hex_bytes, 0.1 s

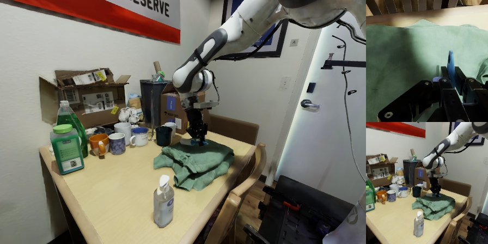R 106 306 599, 32 87 -37, -73 -3 -69, 10. Camera 424, 2 33 94, 100 -5 0

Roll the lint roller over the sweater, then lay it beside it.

800800800800800800FFA
